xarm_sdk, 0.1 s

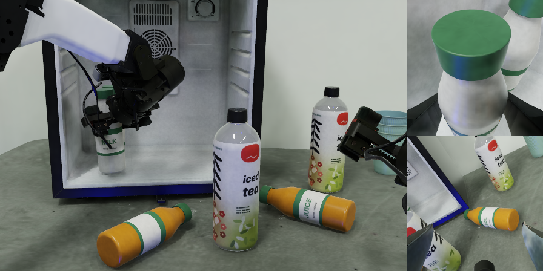R 231 -248 177, 94 27 -22, 12 -85 -51, 88. L 485 225 141, 55 65 -53, 78 -62 5, 56. Camera -339 -108 346, 96 15 -25, 16 -99 0
right.set_servo_cartesian([230.9, -248.0, 177.5, -113.7, -56.3, -54.1])
right.set_gripper_position(850)
left.set_servo_cartesian([485.1, 225.4, 141.4, 174.9, -57.8, 55.7])
left.set_gripper_position(539)

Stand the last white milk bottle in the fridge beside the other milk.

right.set_servo_cartesian([230.9, -248.0, 177.6, -113.6, -56.3, -54.1])
left.set_servo_cartesian([479.5, 235.6, 139.3, 180.6, -60.0, 51.9])
left.set_gripper_position(409)
